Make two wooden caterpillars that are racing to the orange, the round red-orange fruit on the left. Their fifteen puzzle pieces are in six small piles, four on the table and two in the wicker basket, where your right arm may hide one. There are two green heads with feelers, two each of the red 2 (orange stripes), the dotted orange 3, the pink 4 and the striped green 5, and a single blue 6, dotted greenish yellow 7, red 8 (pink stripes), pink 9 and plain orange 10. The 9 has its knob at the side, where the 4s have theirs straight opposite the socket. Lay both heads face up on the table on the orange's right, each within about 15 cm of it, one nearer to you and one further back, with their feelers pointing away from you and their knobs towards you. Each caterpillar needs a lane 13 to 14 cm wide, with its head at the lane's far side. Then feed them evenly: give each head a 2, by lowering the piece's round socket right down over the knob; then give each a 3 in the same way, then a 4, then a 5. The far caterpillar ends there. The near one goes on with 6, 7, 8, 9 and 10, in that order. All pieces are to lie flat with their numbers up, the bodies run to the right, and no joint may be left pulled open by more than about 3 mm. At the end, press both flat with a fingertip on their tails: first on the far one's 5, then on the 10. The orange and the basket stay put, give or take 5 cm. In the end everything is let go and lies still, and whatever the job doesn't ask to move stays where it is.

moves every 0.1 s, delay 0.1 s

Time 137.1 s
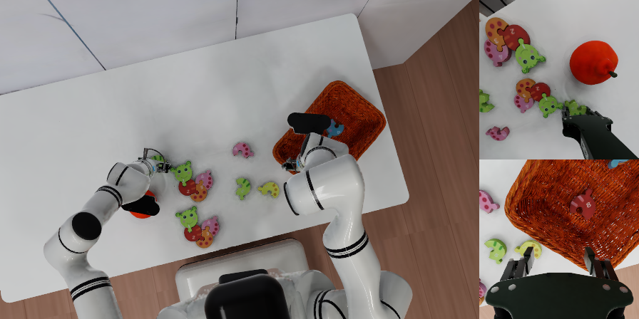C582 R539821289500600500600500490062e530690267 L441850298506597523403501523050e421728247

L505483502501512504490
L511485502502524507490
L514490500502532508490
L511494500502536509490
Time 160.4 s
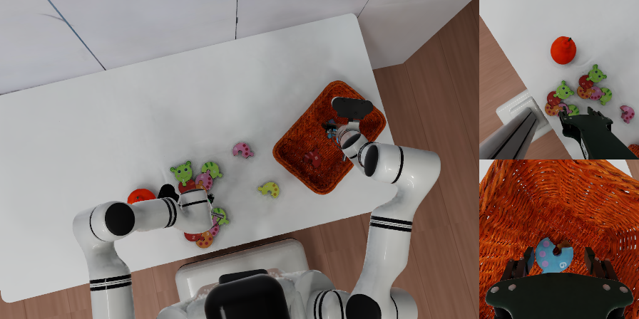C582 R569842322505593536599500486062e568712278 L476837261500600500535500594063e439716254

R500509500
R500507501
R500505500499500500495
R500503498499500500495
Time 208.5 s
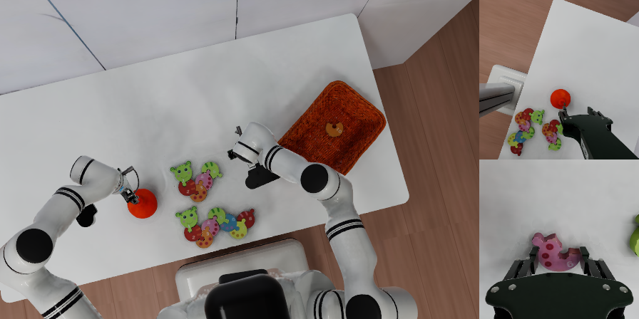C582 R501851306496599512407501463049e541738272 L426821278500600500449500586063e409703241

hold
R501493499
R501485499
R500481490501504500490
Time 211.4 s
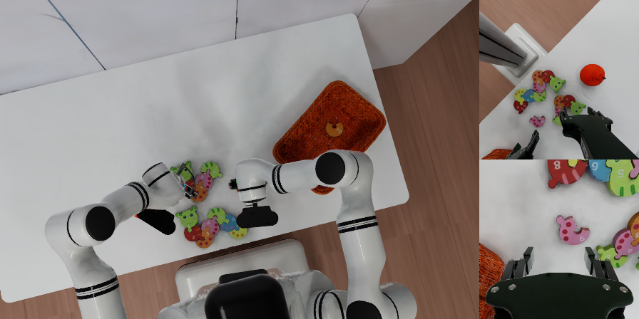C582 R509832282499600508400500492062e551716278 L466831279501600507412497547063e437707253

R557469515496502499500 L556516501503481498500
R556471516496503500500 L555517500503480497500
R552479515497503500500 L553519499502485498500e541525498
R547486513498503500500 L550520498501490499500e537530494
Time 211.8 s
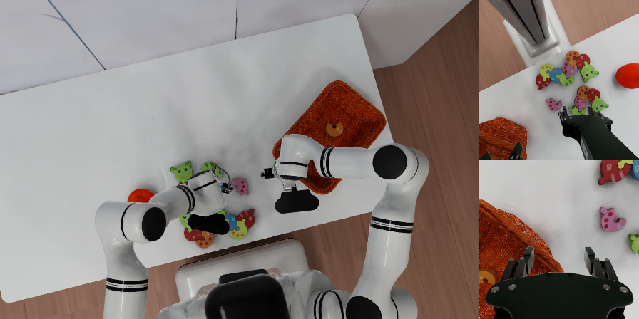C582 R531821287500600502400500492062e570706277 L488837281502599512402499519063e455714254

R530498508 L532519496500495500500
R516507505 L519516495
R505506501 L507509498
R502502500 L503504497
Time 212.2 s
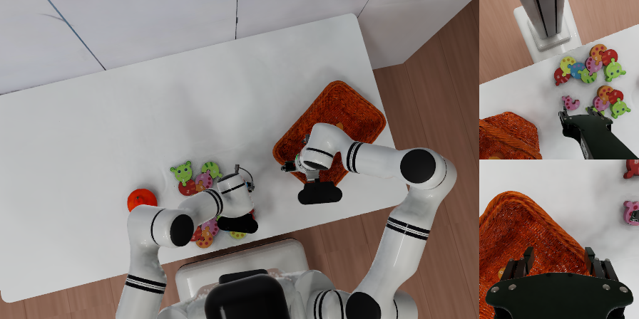C582 R539821289500600501400500494062e578705275 L498843280501599512401500515063e463722252

hold
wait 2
Le487510502
Le477520502
L494502501e475526499
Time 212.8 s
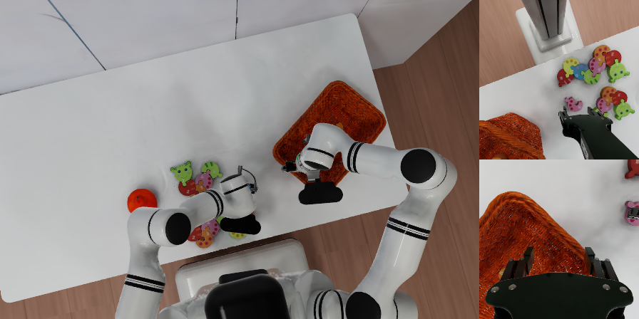C582 R539821289500600501400500494062e579705275 L499843280502599512401500516063e462725252

L496501500
L493502498
L494501497499497500500
L497500499
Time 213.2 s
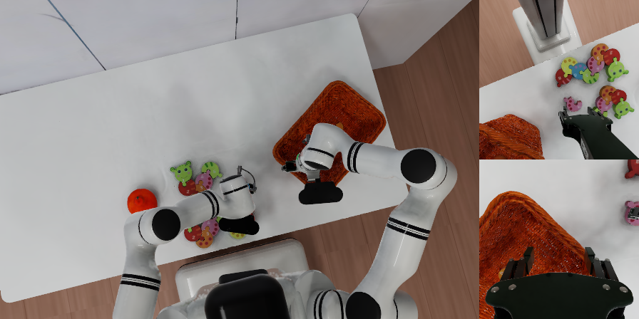C582 R539821289500600501400500494062e579705275 L499843280502599512401500516063e458729252

L497500501
L498499502
hold
hold
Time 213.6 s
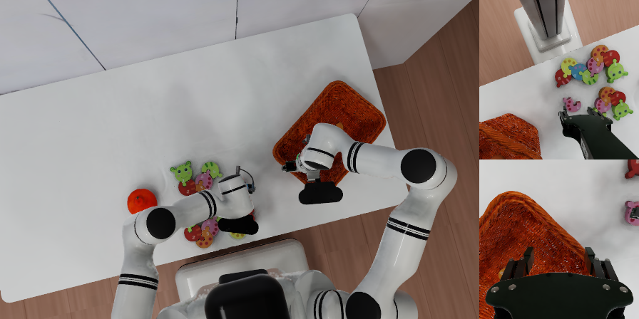C582 R539821289500600501400500494062e579705275 L498843280502599512401500515063e456730252

hold
hold
hold
L501506500
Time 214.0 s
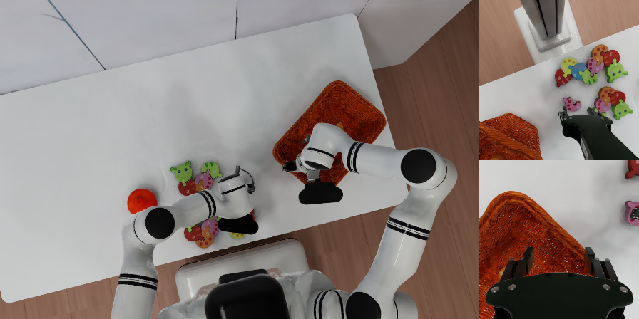C582 R539821289500600501400500494062e579705275 L498843280502599512401500515063e457731252

L502513499
L503517498
L503518498
L503515500
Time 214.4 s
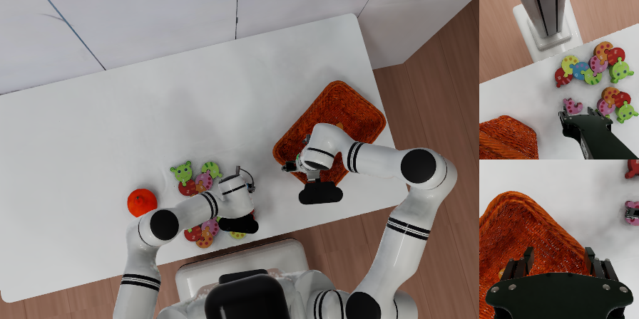C582 R539821289500600501400500494062e579705275 L498849281501599513401500515063e458734250

L503511501
L503506500499500500494
L503503498499500499494
L502501497499500500477
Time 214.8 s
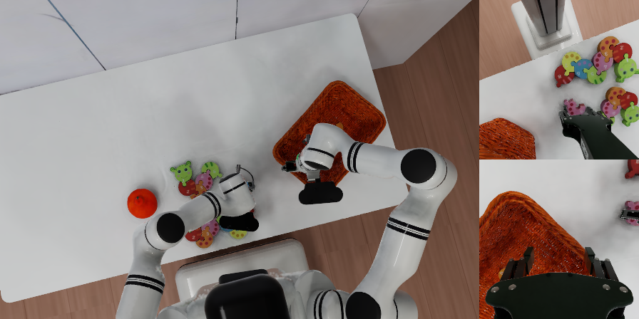C582 R539821289500600501400500494062e579705275 L498852281502599512401500515058e460738249

L501500499500500500480
L502500499500500500488
L501500500500501500489
L501500500500501500489
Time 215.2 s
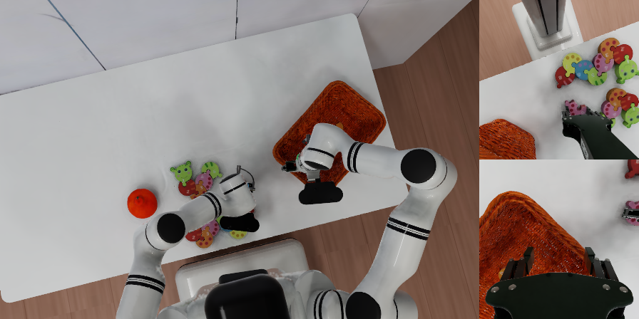C582 R539821289500600501400500494062e579705275 L498852281501599512401499515050e460738249

hold
hold
L501495500
L501489500
L503482496
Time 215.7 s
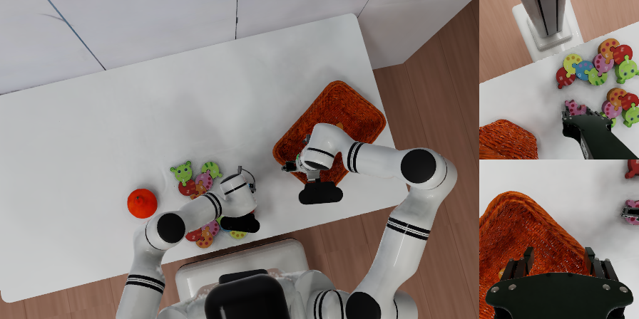C582 R539821289500600501400500494062e579705275 L499850280502599512401500516050e460736250

L506478491501502500490
L515483479501507500490
L520489471501509501490
L521499470501508501490
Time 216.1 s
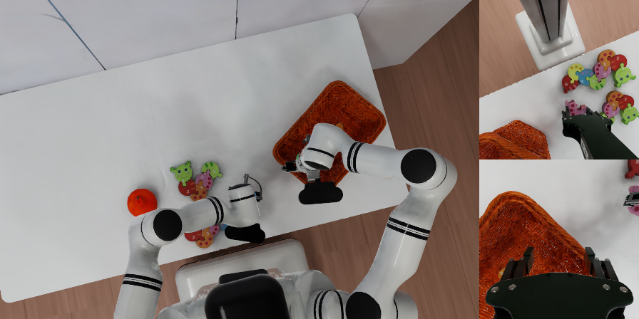C582 R539821289500600501400500494062e579705275 L506843271503599512402501522050e461731251

L518508474501507500490
L510512484500505500490
L504513494e510505496
L500508500e506502498
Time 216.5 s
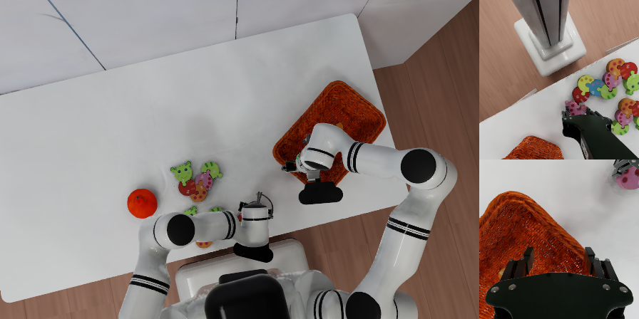C582 R539821289500600501400500494062e579705275 L510847265503599512404500527050e465731250

L502502499
hold
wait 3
L499500500500499500490
L499501500500497500490
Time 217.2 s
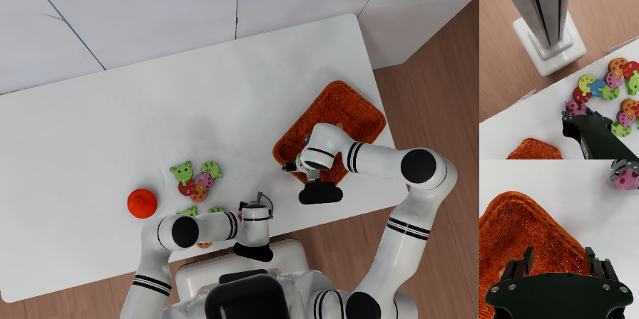C582 R539821289500600501400500494062e579705275 L510848264504599512404500527050e466732249

hold
L499501500
L499502500
L499502501
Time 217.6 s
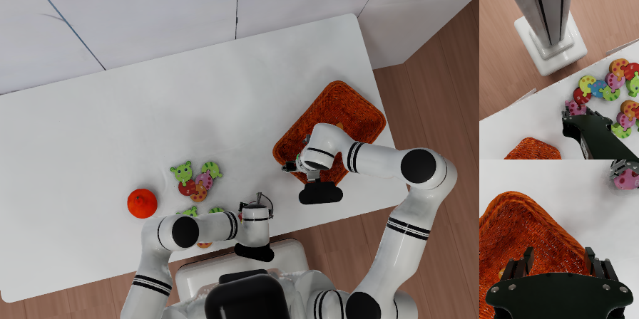C582 R539821289500600501400500494062e579705275 L510848264503599512403500526050e467732249

L499502500
L499502500
L500502500
L500502500
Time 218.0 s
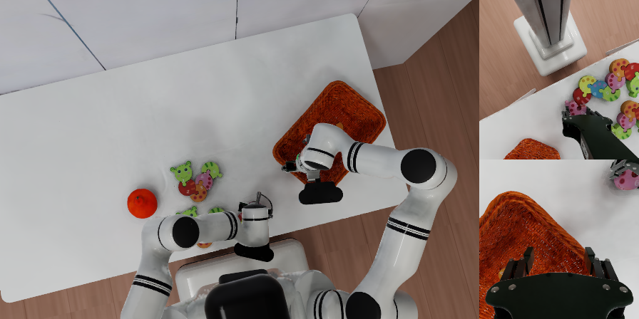C582 R539821289500600501400500494062e579705275 L510849264503599512403500525050e467732249

L500502500
L500502500e504497500
Le504496500
hold
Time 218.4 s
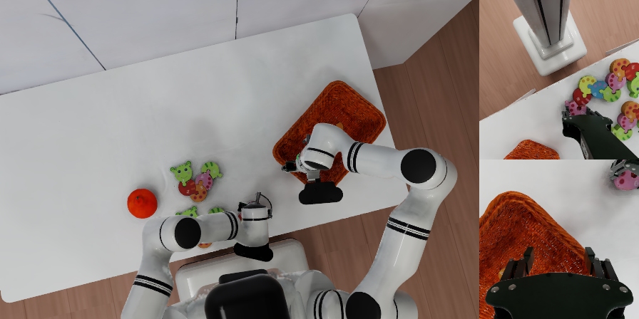C582 R539821289500600501400500494062e579705275 L510849264503599512403500526050e467732249

hold
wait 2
L500502500
L500504500
L500504499
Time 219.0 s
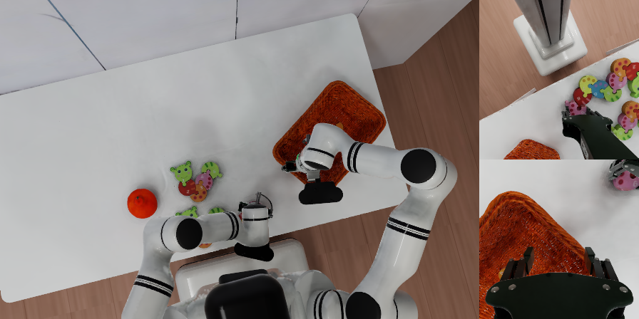C582 R539821289500600501400500494062e579705275 L510850264503599512403500525050e468732249

L500504499
L500504500
L500503499
L500502499500501500514
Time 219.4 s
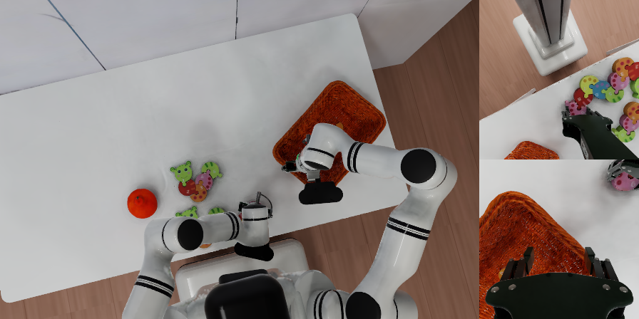C582 R539821289500600501400500494062e579705275 L510851264503599512403500525050e468733248

L500501499500501500506
hold
hold
hold
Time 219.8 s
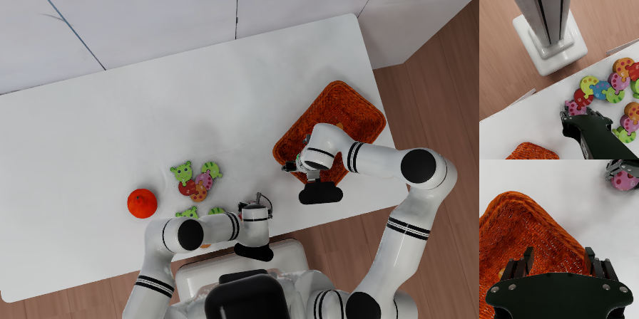C582 R539821289500600501400500494062e579705275 L510851264503599512403500526055e468733248

hold
R504502504 L500499501
R508504508 L500498501
R518509518501501500500 L500495501
R525513526502502500500 L500493502
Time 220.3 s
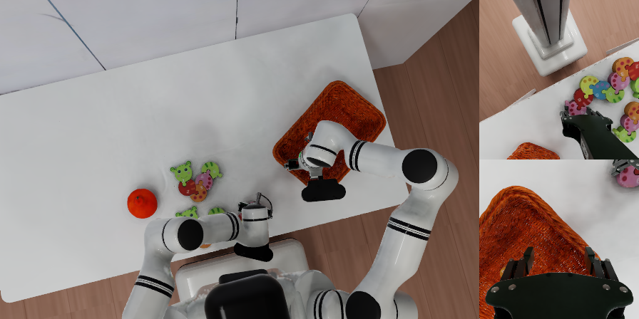C582 R542823293500600501400500492062e581707274 L510851264504599512404500527055e468733248

R533517534504503500500 L499491503
R537519537505502500500 L499490502
R539521537505502500500 L498485503
R537521537504503501500 L496480505500501500500
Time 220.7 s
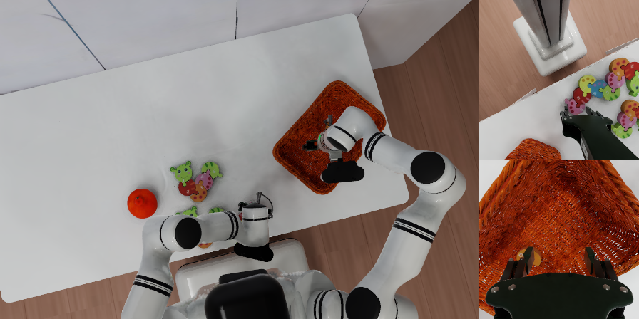C582 R557830309500600509400501493062e585713273 L510847264504599512404500527055e466729250

R532522531503503501500 L485481511500510502500
R527522525502503500500 L475485514500519503500
R515519514 L471489515499525503508
R507515506 L473491516499529504508
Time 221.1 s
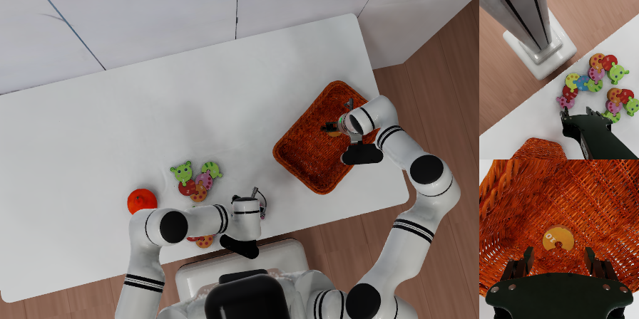C582 R569838321501599513400501495062e587722272 L503841268503599510416498554058e460725253

R501508501 L474493516499530504505
R499503499 L475494515498531504500
R498501499 L474494515498530503500
L475494515498530502500
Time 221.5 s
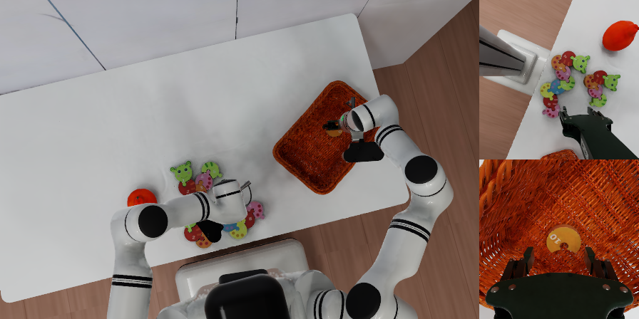C582 R570840321500599512400501496062e586725272 L493838274502600506453495588062e452723254

L474495515498531502500
L474495514498531503500
L474496514498530502500
L475496514497530501500
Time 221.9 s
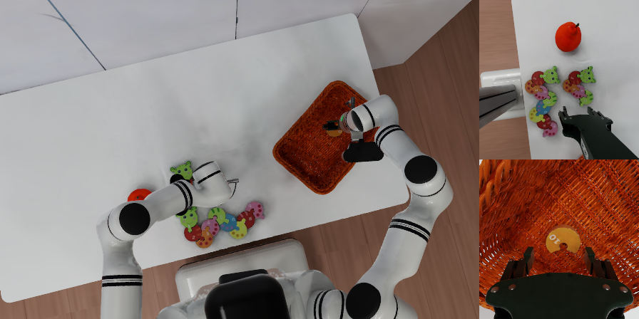C582 R569840321500599512400501496062e586725272 L483836280501600503503497600062e445724254

L472498514497526501500
L472499514498521501500
L478503510499511501500
L485506507
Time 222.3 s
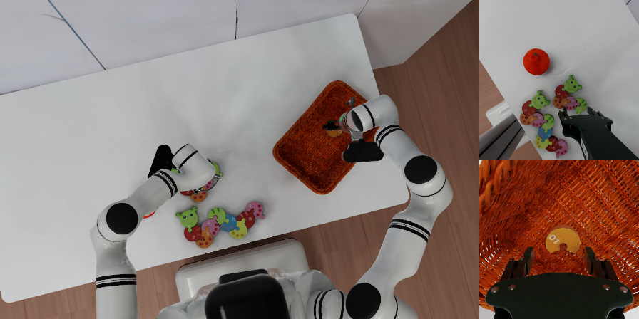C582 R569840321500599512400501496062e586725272 L472836287500600501535499594062e441726253

L494504502
L499501499
L501500498
hold
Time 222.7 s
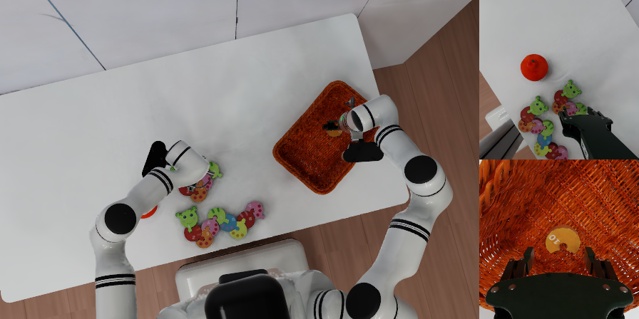C582 R569840321500599512400501496062e586726272 L470837287500600500535500594062e440727253

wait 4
R500505499
R500511498
R500514499
R501514500
R500513500
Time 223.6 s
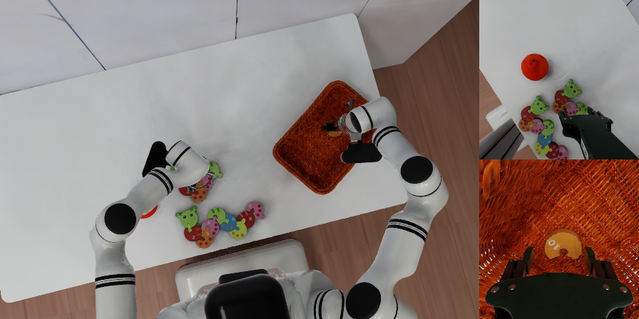C582 R570844321500599512400501496062e585729272 L471837287500600500535500594062e440727253

R499511500
R499508501
R499507502
R499504502501499501495
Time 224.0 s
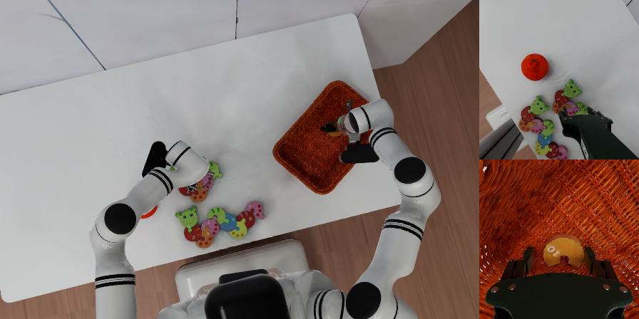C582 R570848322500599512400501496062e583732272 L470837287500600500535500594062e440727253

R499502500500500500495
R501500500500500500477
R500500500500499500480
R500500500500499500488
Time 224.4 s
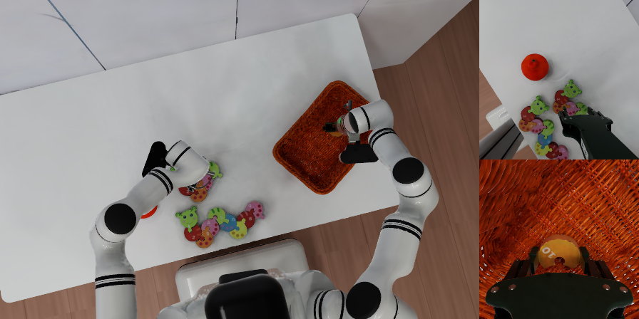C582 R569848321500599512400500496049e583733272 L470837287500600500535500594062e440727253

R500500500500500500489
R500500500500500500489
hold
R500493500
R500486500
R499468501501498499490
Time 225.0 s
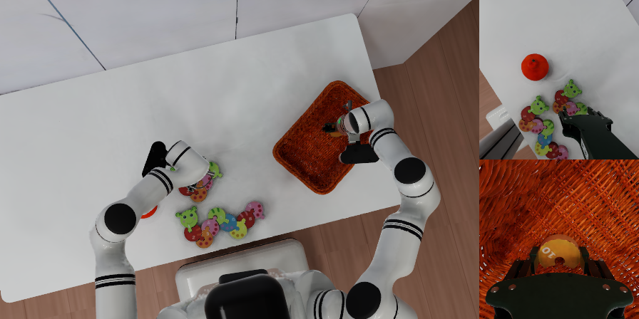C582 R569846321499599512400500496049e584729272 L470837287500600500535500594062e440727253

R498453500501497499490
R487448495501493499490
R478450487500490499490
R463467479500485500490
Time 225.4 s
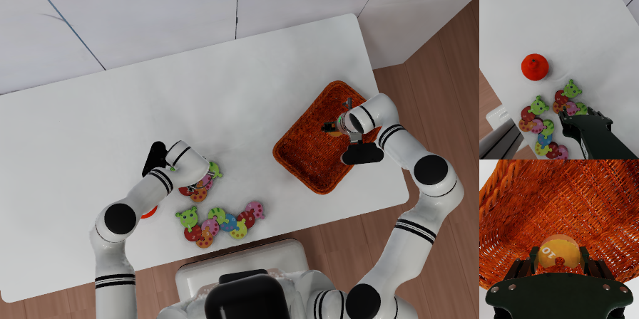C582 R562828316498599511401500487049e587716272 L470837287500600500535500594062e440727253

R457482476501483499490
R451493471500482500490
R450497472500481500490
R450499470500481500490
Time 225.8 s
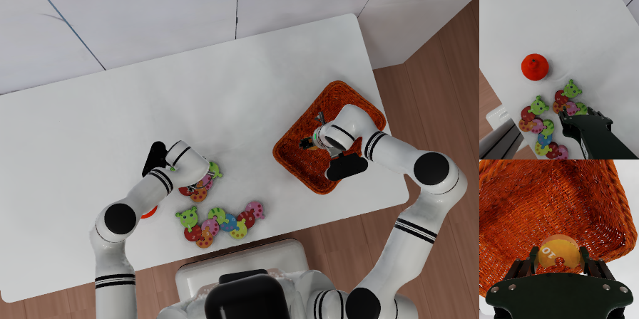C582 R544823305496599510407500464049e582709274 L470837287500600500535500594062e440727253

R448499469500481500490
R448500469500482500490
R449500468500482500490
R450500468500481500490
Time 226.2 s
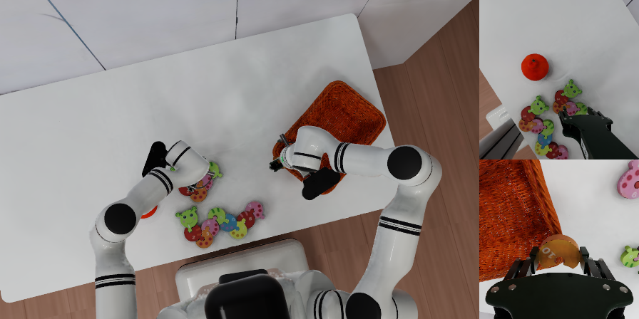C582 R523823292493599509418500442049e570709277 L470837287500600500535500594062e440727253

R449500468501481500490
R450507468501482500490
R451514468500481500490
R462533475500485500490
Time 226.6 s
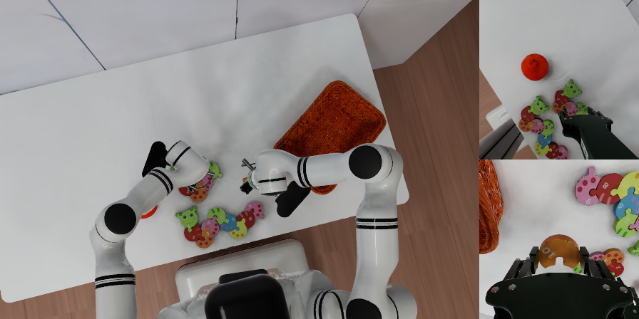C582 R503826280491599507436500423049e555714279 L470837287500600500535500594062e440727253

R471548481501488500490
R486549485500492500490
R493544489499496500490
R499532495
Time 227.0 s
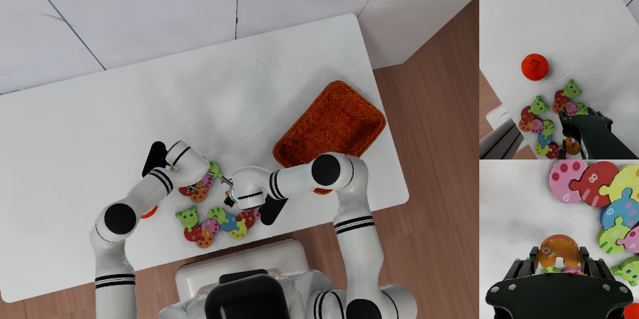C582 R495844276490599508445501416049e544726276 L470837287500600500535500594062e440727253

R498522495
R499513498
R501508499
R501504500500499500514
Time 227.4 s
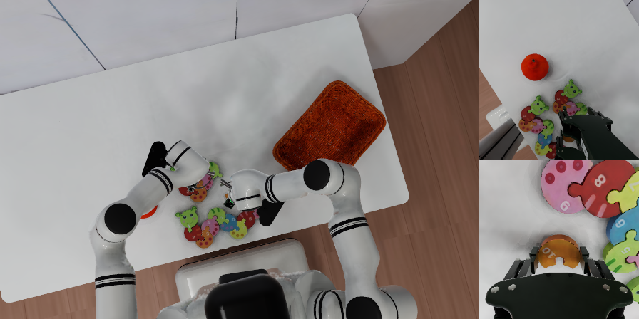C582 R494850275490599507445500416049e542732275 L470837287500600500535500594062e440727253

R501502500500499500514
R500501500500500500511
hold
hold
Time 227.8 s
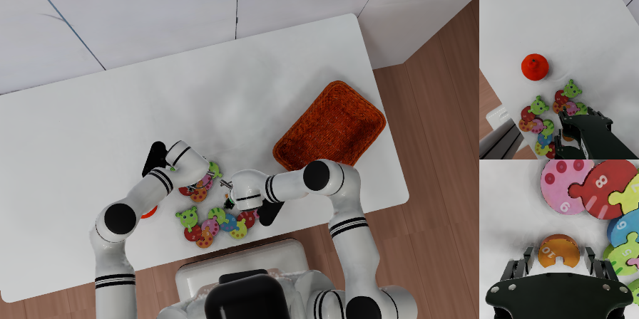C582 R494851275490599507446500416062e542732275 L470837287500600500535500594062e440727253

hold
R500499501
R500498501
R500493502
R499488503
R503476505 L506501497
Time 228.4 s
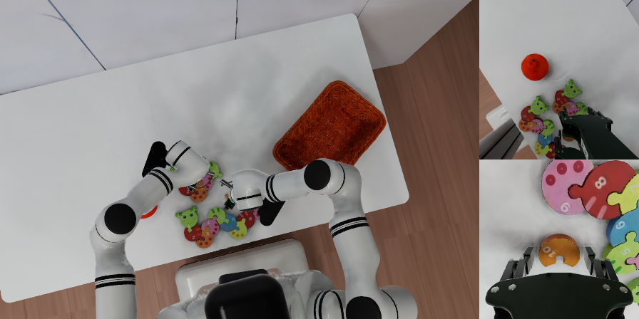C582 R495849275490599506446500416062e544730276 L470837287500600500535500594062e440727253

R509467507 L511501495500500499500
R527463515500500498500 L521502490500496495500
R543462521499500496500 L528502488500490492500
R554462523498502494500 L533503485499487489500
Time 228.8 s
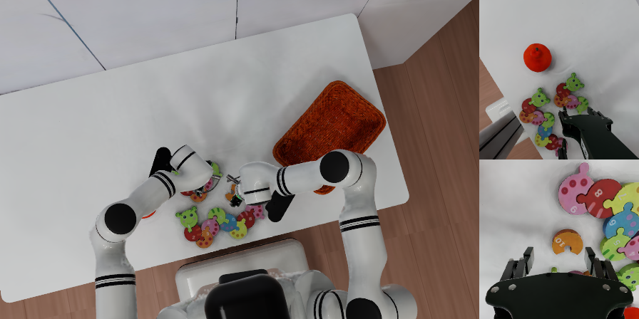C582 R504835278493600504448500415062e552719278 L479838283506600499527499596062e439728253

R557464520497502494500 L536503485498485488500
R554469520498502496500 L532506485498487489500
R550473520499503497500 L530508487498490490500
R536485514499502498500 L520510490499494495500
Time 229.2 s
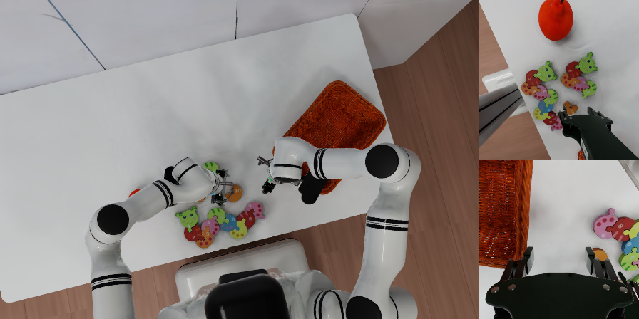C582 R526822286499600501447500415062e567709278 L492840276522597499507499600062e437730252

R522496509 L513511494
R509500504 L507507497
R503500502 L504502499
hold
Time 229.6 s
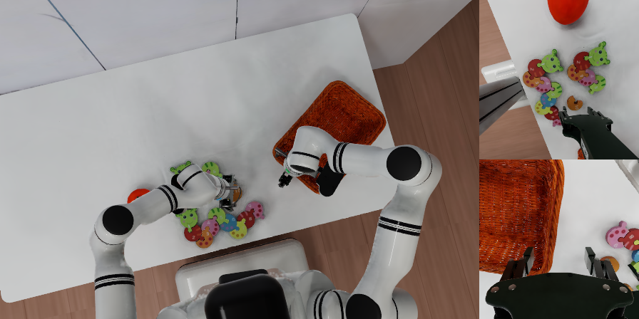C582 R532821288500600500446500416062e573706277 L495843275524597499504500600062e438733251

hold
hold
L502507500
L503513499499500499500
L504516498
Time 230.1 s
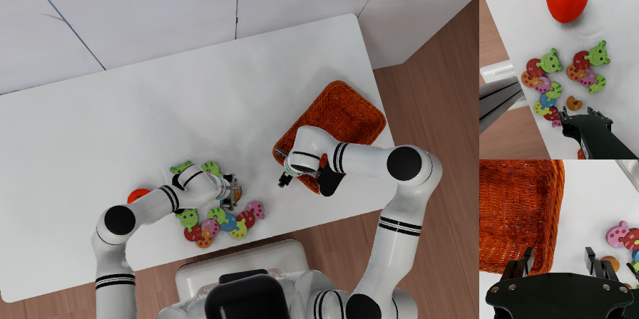C582 R532821288500600500446500416062e573706277 L496845275524597499505499600063e440734251

L504517498
L504514498
L504510500
L503505501500500499494
